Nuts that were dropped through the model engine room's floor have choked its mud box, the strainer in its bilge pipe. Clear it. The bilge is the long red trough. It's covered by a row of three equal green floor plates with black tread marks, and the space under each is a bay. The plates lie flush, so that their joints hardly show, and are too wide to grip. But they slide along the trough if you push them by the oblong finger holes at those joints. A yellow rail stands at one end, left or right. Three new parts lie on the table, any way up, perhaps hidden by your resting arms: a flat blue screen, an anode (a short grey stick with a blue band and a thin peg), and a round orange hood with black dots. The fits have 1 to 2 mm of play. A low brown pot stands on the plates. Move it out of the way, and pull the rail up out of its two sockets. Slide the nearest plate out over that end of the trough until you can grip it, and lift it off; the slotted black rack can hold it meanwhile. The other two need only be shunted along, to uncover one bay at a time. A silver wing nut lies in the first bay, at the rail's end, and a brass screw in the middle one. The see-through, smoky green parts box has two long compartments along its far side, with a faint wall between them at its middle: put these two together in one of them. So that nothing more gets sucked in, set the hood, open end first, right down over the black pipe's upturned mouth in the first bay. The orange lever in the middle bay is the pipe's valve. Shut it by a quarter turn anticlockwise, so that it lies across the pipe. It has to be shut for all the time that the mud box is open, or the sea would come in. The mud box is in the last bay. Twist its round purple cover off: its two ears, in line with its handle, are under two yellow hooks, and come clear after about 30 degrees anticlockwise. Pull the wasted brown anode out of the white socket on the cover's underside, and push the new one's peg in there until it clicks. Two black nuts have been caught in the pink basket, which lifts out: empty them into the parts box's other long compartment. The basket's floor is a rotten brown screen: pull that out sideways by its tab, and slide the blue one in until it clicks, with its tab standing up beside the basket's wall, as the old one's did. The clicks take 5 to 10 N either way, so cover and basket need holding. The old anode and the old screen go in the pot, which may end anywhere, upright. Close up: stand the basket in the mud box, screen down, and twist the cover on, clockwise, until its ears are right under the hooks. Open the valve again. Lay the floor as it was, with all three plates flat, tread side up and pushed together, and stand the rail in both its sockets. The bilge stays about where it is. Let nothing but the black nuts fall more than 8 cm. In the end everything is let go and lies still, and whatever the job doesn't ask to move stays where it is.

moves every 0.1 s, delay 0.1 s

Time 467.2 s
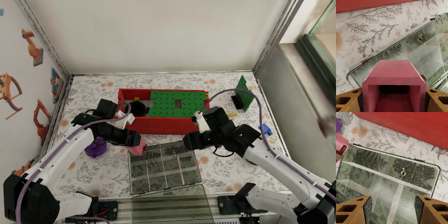C557 R521676336444578528580543541044 L468684338553584511583451475054

R459498505492519523500
R458498504490518524500
R456500504489518524500
R456501504487517523500
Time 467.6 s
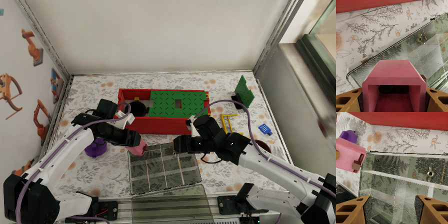C557 R510679333435571528576561523044 L468684338553584511583451475054

R456501504487516523500
R468496507492513518500
R471495507492511517500
R472494507493510517500
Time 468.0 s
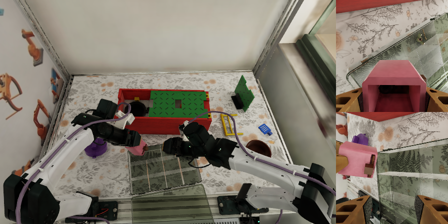C557 R500683330428565525568573504044 L468684338553584511583451475054

R472497505493509516500
R478498503495506512500
R480495505497505511500
R482495506498504510500
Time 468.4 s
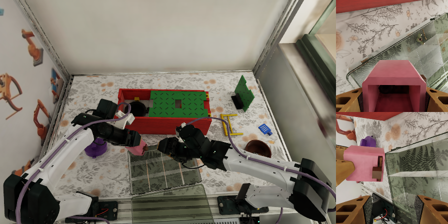C557 R494684330423559525559580492044 L468684338553584511583451475054

R482498504498503508500
R483500503498503507500
R484499502498503507500
R484499503499502507500
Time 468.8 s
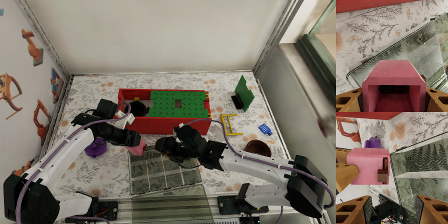C557 R491684330422557524556582487044 L468684338553584511583451475054

R485500504500502506500
R488500504501502505500
R490498504502501504500
R492497504502501504500
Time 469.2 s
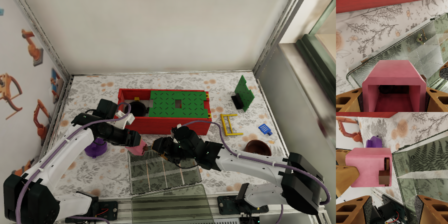C557 R489685330421556524554583485044 L468684338553584511583451475054

R493497504502501503500
R494497503502501503500
R494497503502501503500
R494497503502501503500
R494497503502501503500
R494497503502501503500
R494497503502501503500
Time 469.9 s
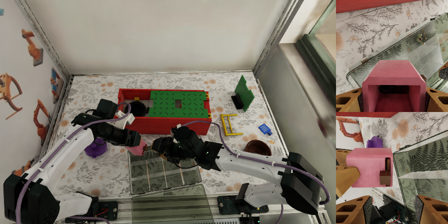C557 R488685330420556524553583484044 L468684338553584511583451475054

R495498503502501503500
R497499503
R499500503
R499500502
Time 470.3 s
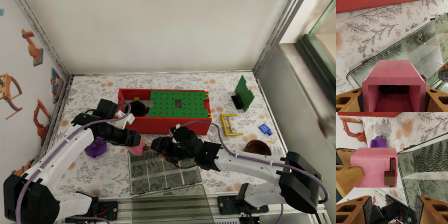C557 R487684330419553524551585485044 L468684338553584511583451475054

R500501502
R500501502
R500502502
R500502502
R500501502
R501501502
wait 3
R498502503
R495503504
R490505506500500501500
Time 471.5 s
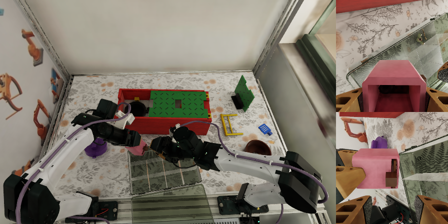C557 R486685331419553525551585485044 L468684338553584511583451475054

R486504507
R485500508501500503500
R484495507501500504500
R484490507502500505500
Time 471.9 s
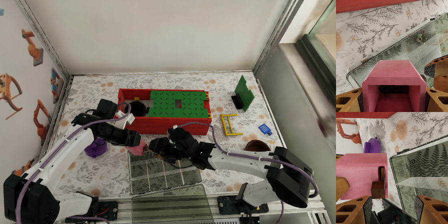C557 R485690332420555524553583483044 L468684338553584511583451475054

R484488507503500505500
R484488508503500505500
R485488507502500504500
R485490507502500503500 L502500499
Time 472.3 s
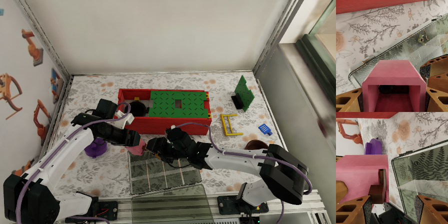C557 R482691332419554524552584484044 L467685338552585511584452476054

R485490506502500503500 L503499498
R487490505502500503500 L504499498
R488488504502500504500 L506497497499502497490
R490487504502500504500 L507496497499502497490
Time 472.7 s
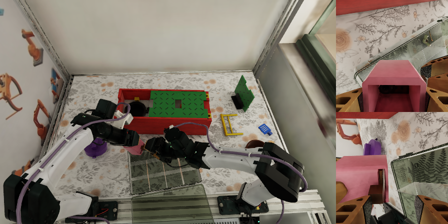C557 R481692333420555524552584483044 L466686339550586512586454477054

R490487504502500504500 L507496497499502497490
R490486504503499504500 L507496497499502497490
R490487504503499504500 L507496497499502497490
R490487504503500504500 L507496497499502496490
R490487504502500504500 L507496497499502496490
R490487504502500504500 L507496497499502497490
R490487504503499504500 L507496497499502497490
R490487504503499504500 L507496497499502497490
R490487504503499504500 L507496497499502497490
R490487504502500504500 L507496497499502497490
R490486504503499504500 L507496497499501497490
R490487504502499504500 L507496497499501497490
R490486504502500504500 L506496497499501497490
R490486504502500504500 L506496497499501497490
R491486504502499504500 L507496497499502496490
R491486504503499503500 L507496497499502496490
R487481505504499505500 L507496497499502496490
R483476507505499506500 L507496497499501496490
R484477507505499506500 L507496497499501496490
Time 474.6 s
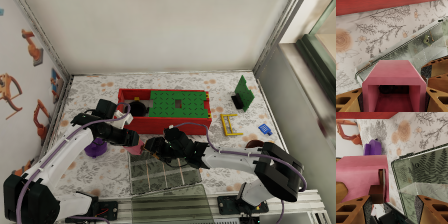C557 R480692333419554525551584483044 L466685338550586512585453476054

R486480505504499505500 L505497498
R495490503502500502500 L497500503
R498494502 L497500503
R499496501501500501500 L497500503
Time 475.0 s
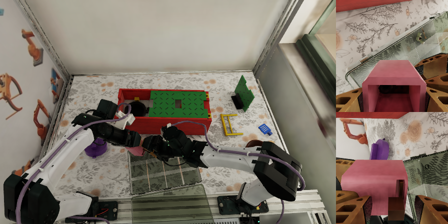C557 R478689334418551525549586485044 L468685337553584510583450475054

R501499500500500500500 L497500503
L497500503
L497500503
L498500503
L498500502
L498500502
L498500503
L498500502
L498500502
L498500502
L498500502
L498500503
L498500502
L498500502
L498500502
L499500502
L499500502
L499500502
R501499500500500500460 L498500502
R501499500500500500460 L498500502
R501501500500500500477 L498500502
R500499500500500500486 L498501502
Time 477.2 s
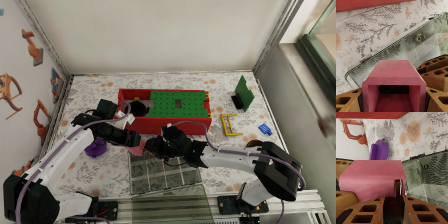C557 R478689334418552525549586485015 L468684337554584510583450475054

R500499500500500500486 L498501502
R500499500500500500486 L498501502
L499501501
hold
L499501502
L498501502
L498501502
L498501502
L498501502
L499501501
hold
L499501501
L498501502
L498501502
L498501501
L499501501
L499501501
R501498500 L498501501
R502497499500501499490 L498501502
R504494498501501498490 L498501502
R506490498501502497490 L498502501
R507486497501502496490 L497502502
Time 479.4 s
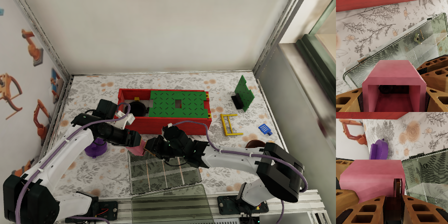C557 R479688334419553525550585484015 L469684337555583510582448476054

R508483497501502495490 L495504502501500504490
R508481496501503495490 L493506503501499506490
R508479496502503495490 L492508503501499507490
R508476495502503496490 L489509504501498509490
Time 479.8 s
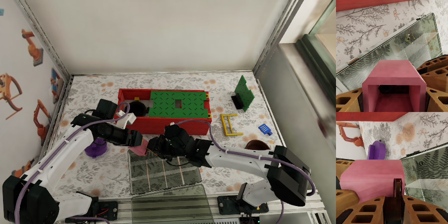C557 R482686333423558527555582482015 L471682336560579509578443474054

R508473496503503497490 L486511505501497510490
R507473496503502498490 L486511505501497511490
R504473496503501500490 L488510504501498509490
R504476497503501502490 L489509503501498508490
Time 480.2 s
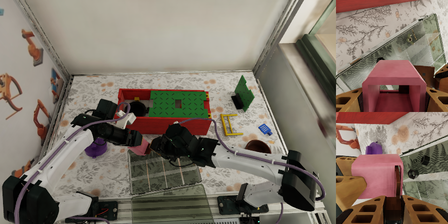C557 R487681331428563529560578481015 L470682337558581510580446474054

R504477496503500504490 L490509503500499507490
R503479497503499505490 L491508503500499507490
R499483499503499505490 L491508502500499507490
R500489499502499504490 L491508502500499507490
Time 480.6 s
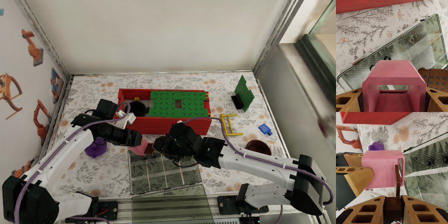C557 R489675329426561530558579482014 L470683337557581510580446474054

R502495499501499503490 L491508502500499506490
R504497499501499503490 L492507502500499506490
R504500497501498502490 L492507502500499506490
R505505497 L492507502500499506490
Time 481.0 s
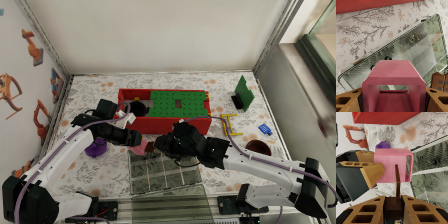C557 R490672329424558531555582483014 L470683337557581511581447474054

R503508499 L492508502500499506490
R502509500 L492507502500499506490
R501509500 L493507501500499505490
R501509500 L494506501499500505490
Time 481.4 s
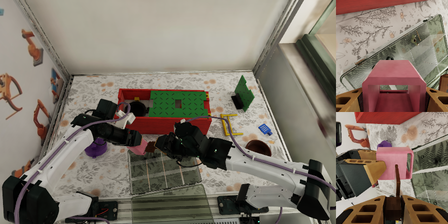C557 R491672329424557530555582483014 L469683338556582511581448474054

R501509499 L494506500499500504490
R501509499 L494506500499500504490
R501509500 L494506500499500504490
R501509500 L494506500499500504490
R501509500 L495506500499500504490
R501509499 L494506500499500504490
R501509499 L495505500499500504490
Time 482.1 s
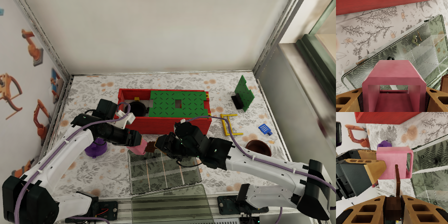C557 R491672329424558530555582483014 L469683338555582511582449475054

R500507500 L495505500499500504490
R499505500 L496505500499500503490
R499504500 L496505500499500503490
R500504501 L496505499499500503490
